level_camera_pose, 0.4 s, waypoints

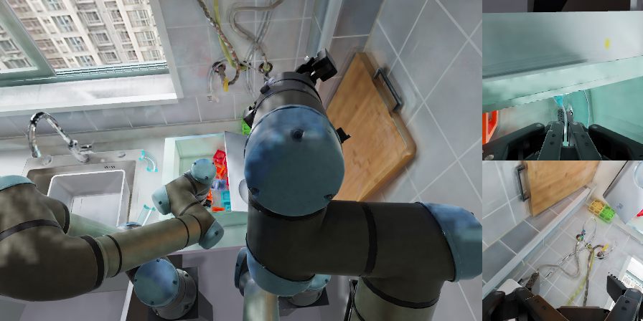R 68 346 378, 11 51 86, -77 58 -25, 88. L -212 1028 443, -29 96 3, -95 -29 9, 5. Camera 1266, -2 84 54, 100 2 0
R517586344511551586423558475088 L447757361471596503405471509005

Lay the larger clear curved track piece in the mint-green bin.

R517586345 L447757361471596503405471509020
